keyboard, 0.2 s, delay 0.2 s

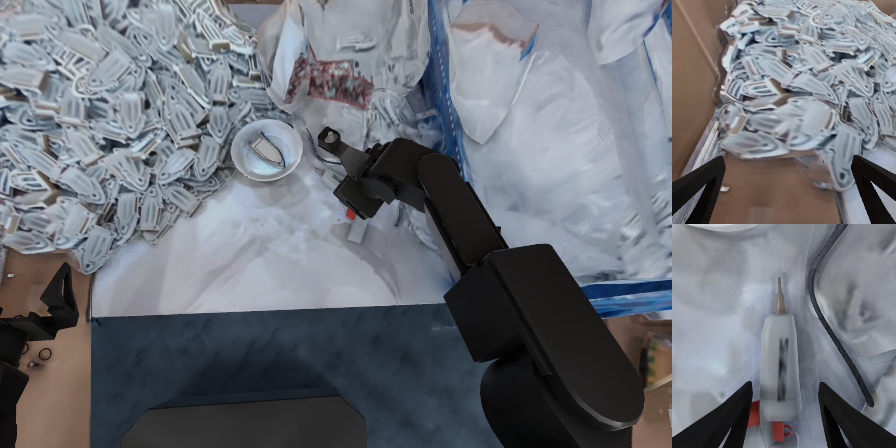R 67 664 250, -25 95 18, 59 0 81, 51. L -409 614 94, -6 35 94, 100 1 6, 99. Camera 685, 5 96 27, 100 -5 0

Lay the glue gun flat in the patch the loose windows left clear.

R> a1 x40
